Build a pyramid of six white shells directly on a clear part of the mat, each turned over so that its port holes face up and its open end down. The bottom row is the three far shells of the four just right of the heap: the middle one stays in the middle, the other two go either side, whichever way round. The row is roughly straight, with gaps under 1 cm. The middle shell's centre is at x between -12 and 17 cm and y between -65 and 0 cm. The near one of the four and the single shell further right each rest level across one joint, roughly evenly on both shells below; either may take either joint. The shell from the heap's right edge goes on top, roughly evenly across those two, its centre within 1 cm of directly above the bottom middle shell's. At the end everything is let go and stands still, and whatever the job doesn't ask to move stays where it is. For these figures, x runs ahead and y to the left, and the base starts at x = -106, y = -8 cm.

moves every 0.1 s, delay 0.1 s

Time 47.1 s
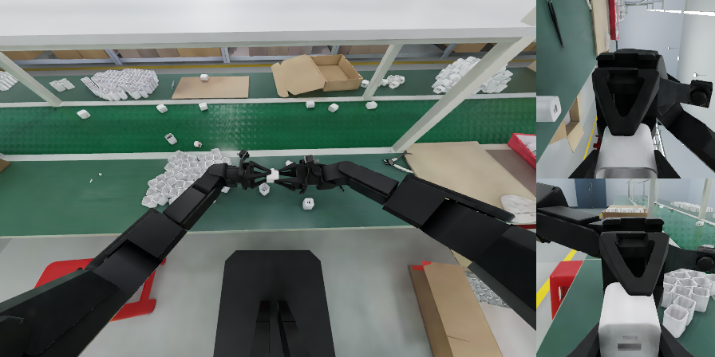C560 R506612319400501501501500600032e609578278 L504611321600500501500400499038e414596256

L500500500500500500515
hold
hold
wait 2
R506498501501500499500 L491499500
R513497501 L484498501
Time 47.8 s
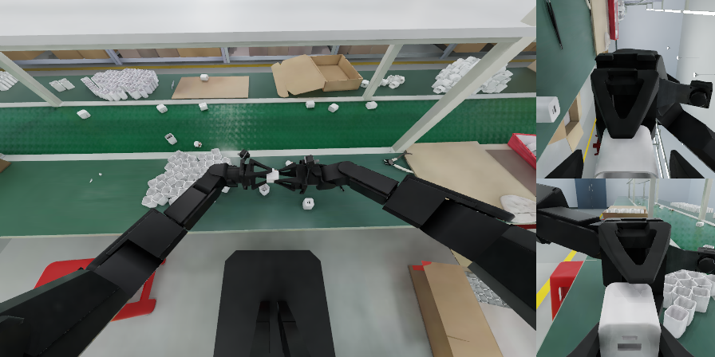C560 R506612319400501500500500600032e611576277 L505611320600500500500400499055e414596255

R525493498502500495500 L477494501500498504500
R535491497502500490500 L473492500500497507500e482493486
R540486493503499481500 L478487503498495514500e481490490
R539483492504498473500 L488485510496491519500
R539482488504497467500 L486486517494490525500
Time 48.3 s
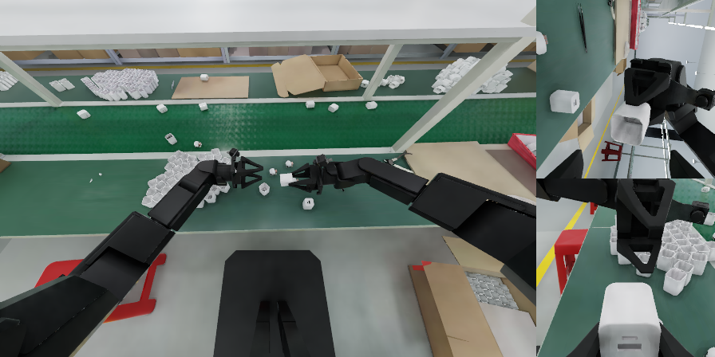C560 R520611316403525500500499600032e620569274 L496611322598516508516402507055e409593254

R539491485503498461500 L482491527491487531500
R537504482501498460500e517469497 L478499533489486533500
R535513482500498461500e508480502 L477507534486486533500
R531526485499498462500 L473516534484485535500
R530534487498498461500 L474519535484485535500
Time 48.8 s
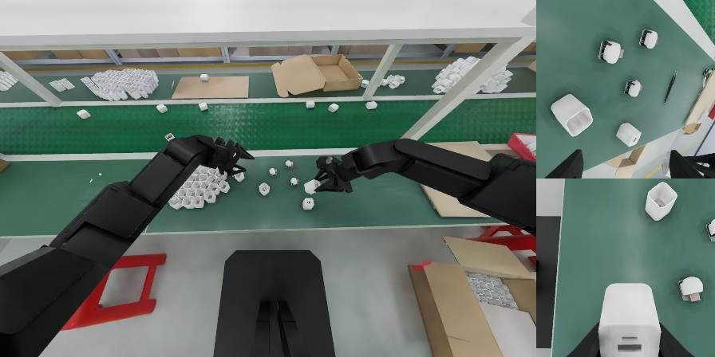C560 R542616311447585499498500600032e629554274 L482616337566573520561433543055e406582270

R522535493499500466500 L475522530483484534500
R510533495500498472500 L470523527482483535500
R507521501501499480500 L472518520485485529500
R506510506501502488500 L475514516489487524500
R508502508501503494500 L482508505492491514500
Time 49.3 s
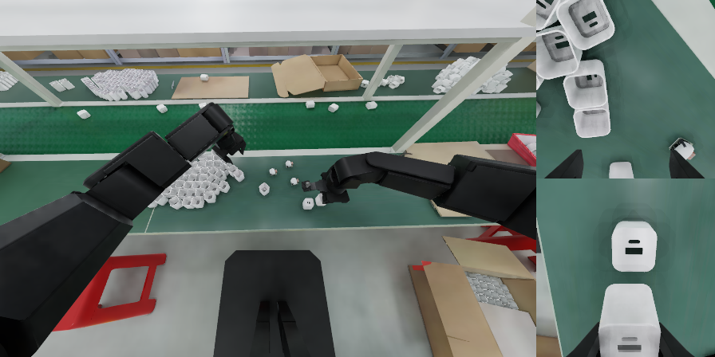C560 R552631307496600499498501600032e623556281 L470626348513599505567488574055e419569295

R503499505 L473500510497493513500e503469515
R503494502e499490504 L489492499495495503500e497476509
R500493501 L488487508502500505500
R501497501 L492492505
R501498502 L492498500
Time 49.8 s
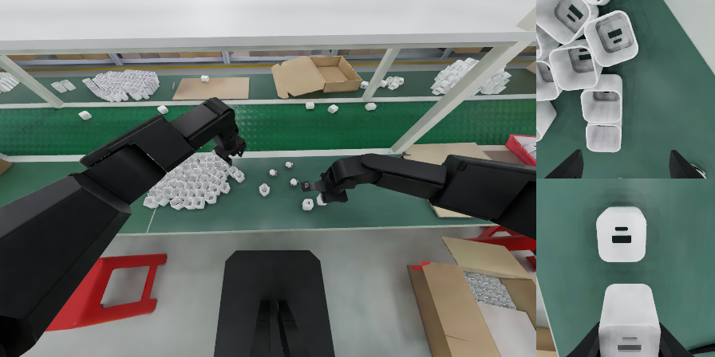C560 R554637305500600500499500600032e621560279 L466633345502600500562499578055e421565296

R501498502 L492499499
R501498502 L492499500
R501498502 L492499500
L494498500
L497498501
L498498501
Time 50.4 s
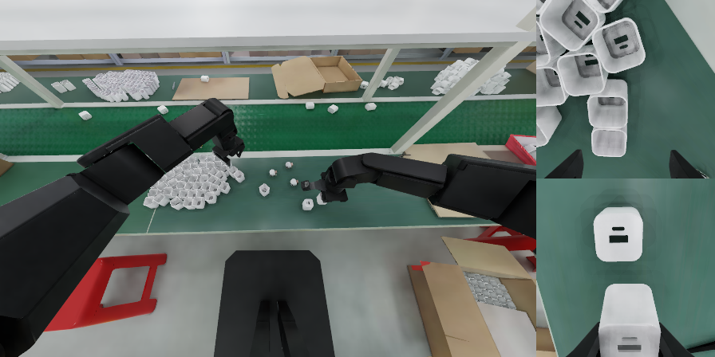C560 R554637305500600500499500600032e621560279 L464633345501600500562500579055e421564296

L500498500
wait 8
R500506497 L500505500500501500495
R500512495 L500511500500501500495
R501517494 L497517499500500501490
R501522493499500498500 L497519499500500501490e506513495
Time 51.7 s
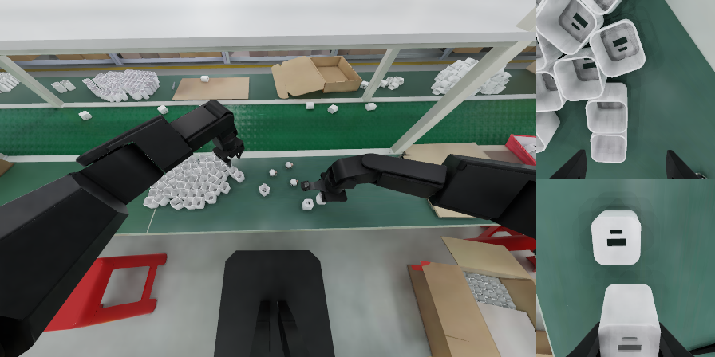C560 R553638305499600501499499600032e621560279 L464635345501600501562499578049e421564296

R498522494 L499520497499500501490e508516494
R495520496 L508521492498500498490
R496516498 L513513496499501498490
R497514498 L510507499499501499490
R497511497 L507505499500500499490e508510497
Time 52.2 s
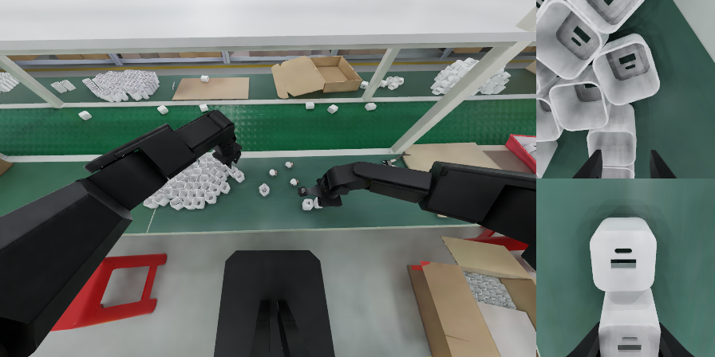C560 R552646304500600501498499600032e619564280 L461642345500600500562500579029e422568294

R497508497 L507503498500501500491e508511496
R498506497 L514504494499500497495
R499504498 L514503496
R499504498 L512501499
R499504498 L508500498
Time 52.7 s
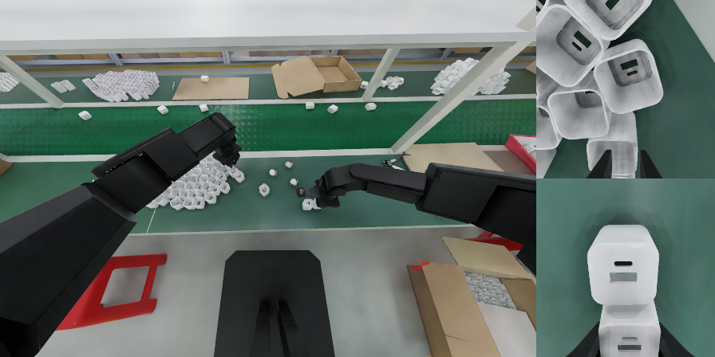C560 R552647304500600501499499600032e617565280 L462643345500600500562500579018e423570293

R499504498 L504500498
R499502498
hold
hold
hold
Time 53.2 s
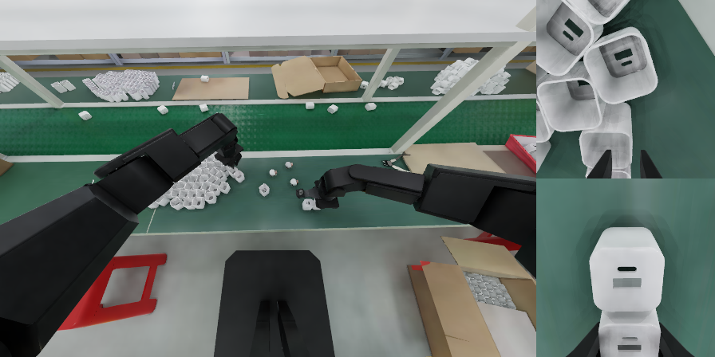C560 R552649304501600500499500600032e617566280 L463643345501600500562499579018e424571293

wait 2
L502500500500501501500
L503500501
L503501501499501500500
hold
L496500501
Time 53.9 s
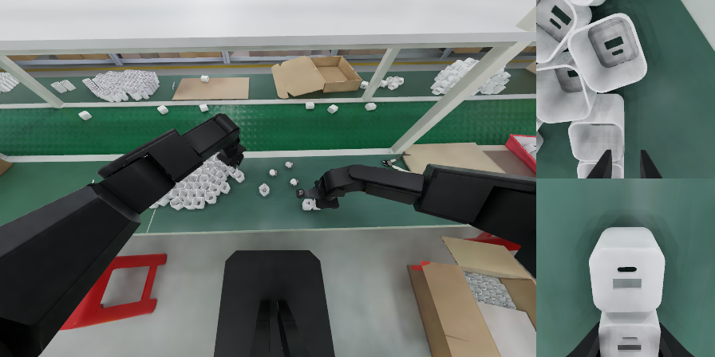C560 R551649304501600500499500600032e617566280 L465644344502600500563499578018e425571294

L496499502
L496499502
L496499502
L497499502
L498498502
L499497502
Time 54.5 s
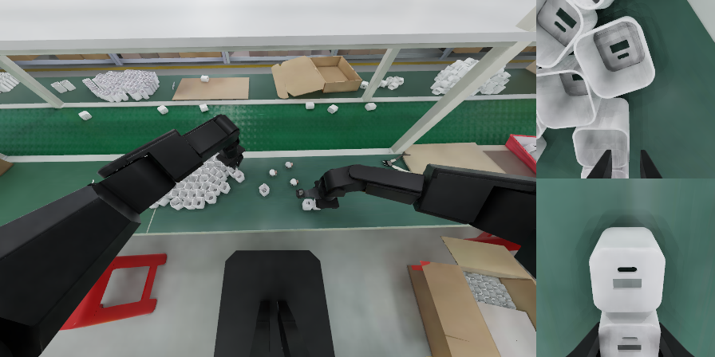C560 R551649304501600500499500600032e617566280 L464644344501600499563500578018e425571294

L500498501
hold
hold
hold
R500499500500500500528 L500501501
R500499500500500500528 L499504502
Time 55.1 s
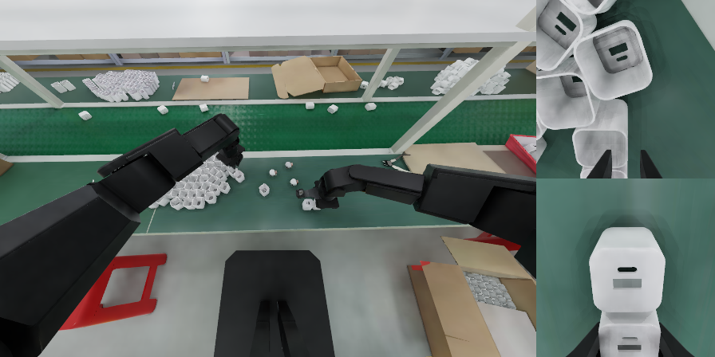C560 R551649304501600500499500600042e617566280 L464644345501600500563500578018e425571294

R500499500500500500518 L498507501
L498508500
L499508499
L499509498
L499507497
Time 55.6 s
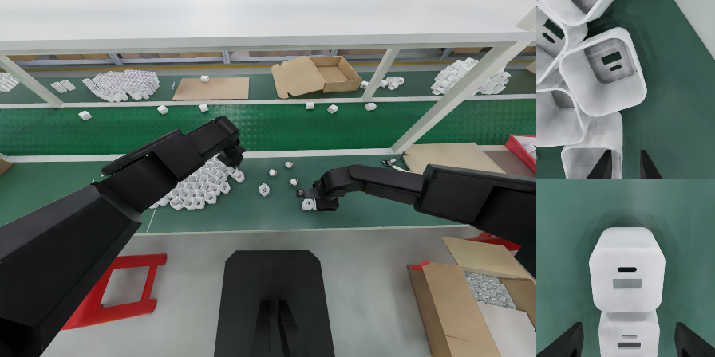C560 R551649304501600500499500600059e617566280 L464647346501600500563499578018e426571294

L498504497
L499503497500500501495
L498503497500500501495
L500503496499500501492
L500503496499500500494
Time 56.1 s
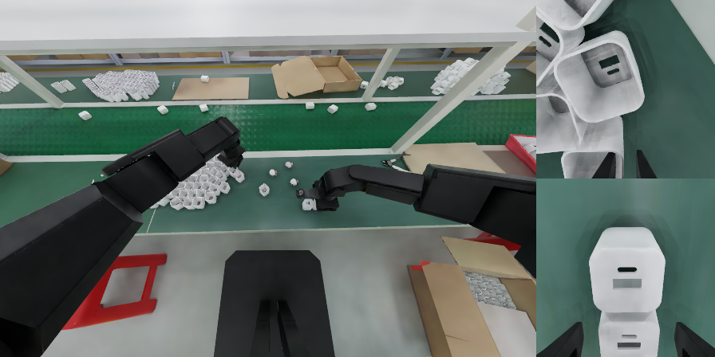C560 R551649304501600500499500600059e617566280 L464648347500600500563499578011e427571295

L500503497500500500495
L498502497
L499502497
L499502497
L499502497
R499489502502499501500 L500494500501501500500
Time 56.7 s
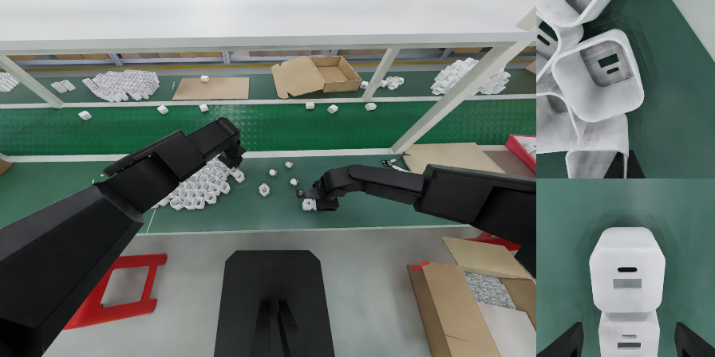C560 R551649304501600500499500600059e617566280 L464648346500600501563499578003e427572294

R498479504503499502500 L502487503502502499500
R498470504503498502500 L503477506503502498500
R500465505503498502500 L500468510504501499500
R502469506502500501500 L497464511504501499500
R503476503501501500500 L497460514504500498500
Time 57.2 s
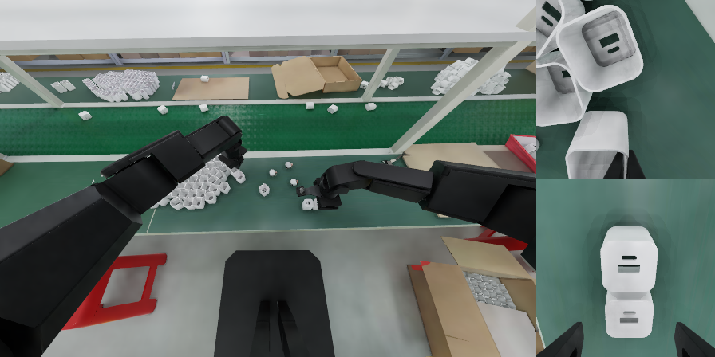C560 R551642304500600501497499600059e619564280 L466644345500600501565499576003e426571294

R500481502500501502500 L497465509503500498500
R498482505500502505500 L498473503501499498500
R495480510501503512500 L499479495502500495500
R492480511501503517500 L502481493504502492500
R490481513502503522500 L506484483506505485500
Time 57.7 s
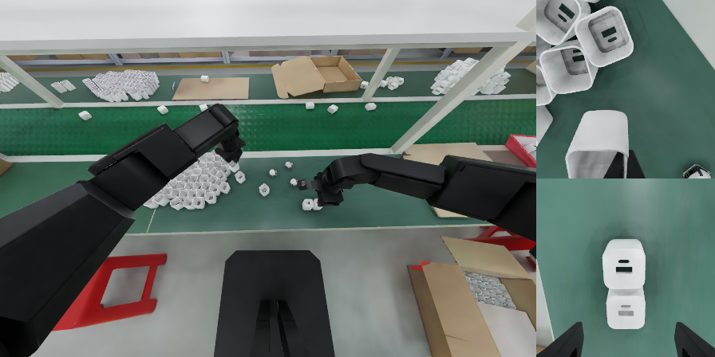C560 R547635305484599500500500600059e622561278 L467633343506600504566493575003e419571290

R485483513501502528500 L511486477509508479500
R484485514501503529500 L517482473513511473500
R486490514500504529500 L522479472514513468500e464524445
R483490513499502530500 L528479472515514466500e474526444
R482491515500503530500 L531481475515512466500
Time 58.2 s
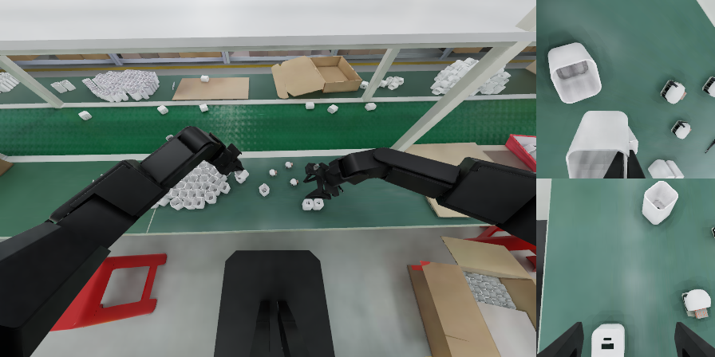C560 R533626309435576499500500600059e625562274 L478630332550585515566451557003e406580272

R480491516500503530500 L530480477514513467500
R474491511499501531500 L529480483515512467500
R477491512499502530500 L527481486515511467500e515527466
R482492511500502529500 L525485489514511467500e527532472
R489493509500501523500 L525483493513509471500
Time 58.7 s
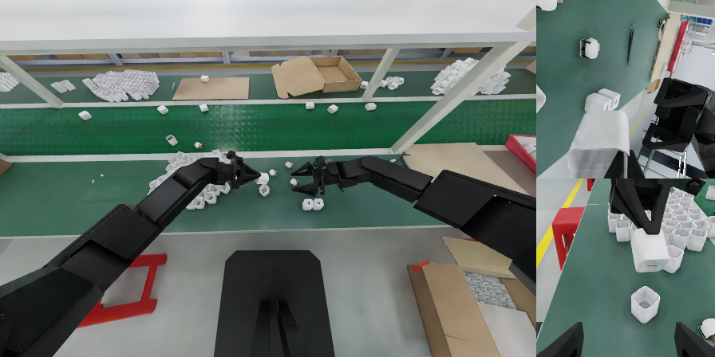C560 R520619314402520499499500600059e619572272 L498618318596525512523404515003e406593251

R491493507500501518500 L518483496511508478500
R497491506501501511500e491510498 L506482500509505485500
R500492503501500506500 L503486502506504492500e514508498
R502493504501500504500 L500489502503502496500e509505498
R501496504 L500491507502498498500
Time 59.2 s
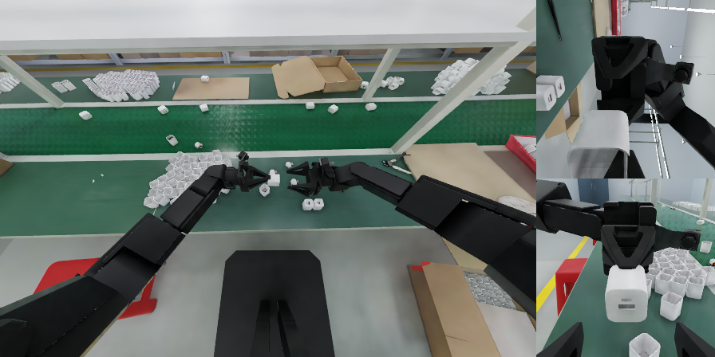C560 R517617314400501498498500600059e614578272 L503613314600501501501400501003e415600247

R500496504 L498494505
R500496504 L498494505
R501496504 L498494505
R501495504 L498494505
R501496503 L499495505
R501497501 L499496504
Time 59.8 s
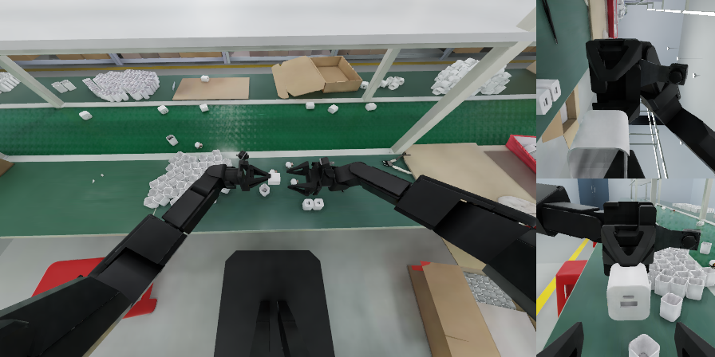C560 R517617314400500499499501600059e614578272 L503613314600500501500400501003e416601247

R500498501 L499496503
R500498500 L499496503
L499497502
L500498501
hold
hold
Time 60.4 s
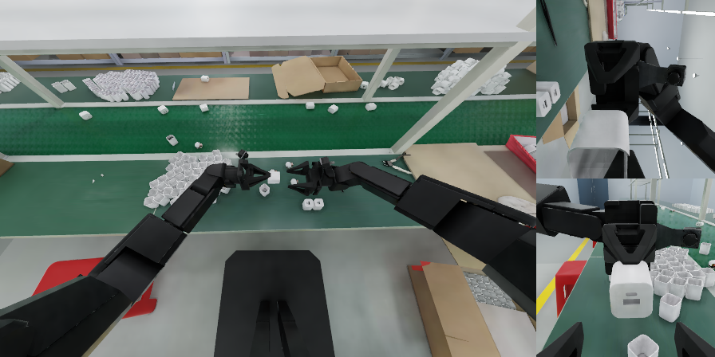C560 R517617315400500499499501600059e613579272 L503612315600500502500400500003e416601247

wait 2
R494498501502500500500
R488496502503500500500
R480496500
R476494499502499501500
R477494498 Le506503496
R481494497 Le506504495
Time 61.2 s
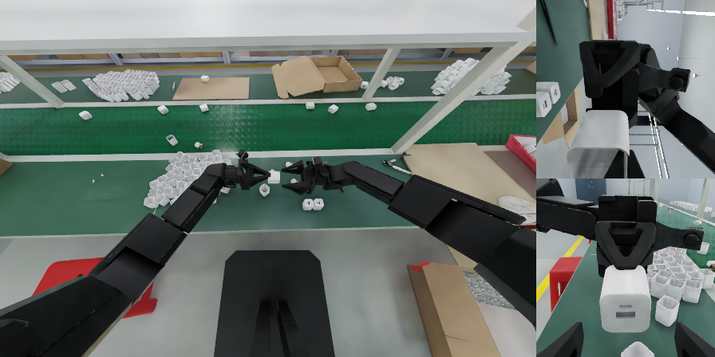C560 R512618316400502500500498600059e611580273 L503612315600501501501400500003e416601247

R486495497 L502497500
R490495497 L503501496
R494496498500499501495 L501502496
R495495498500499501495 L501501498
R495496497500499501490
